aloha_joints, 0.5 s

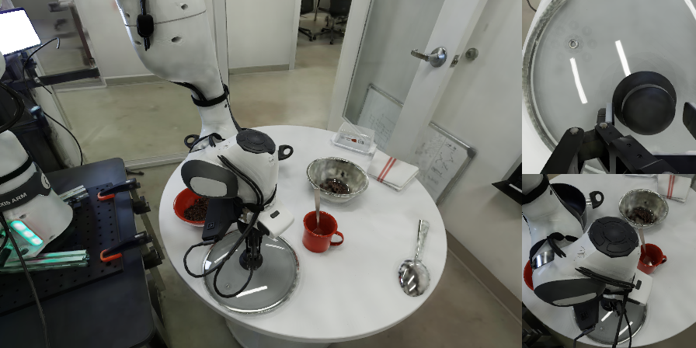R joints -19 38 -5 -133 12 172 -8, 437 -213 47, -1 -1 -100, 45 90 -1, 66. Camera 259 -576 649, 36 68 -64, 90 -44 3
[-0.327, 0.669, -0.089, -2.323, 0.214, 2.994, -0.142, 0.74]

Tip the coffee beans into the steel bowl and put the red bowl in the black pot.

[-0.344, 0.672, -0.076, -2.309, 0.235, 2.983, -0.170, 0.75]
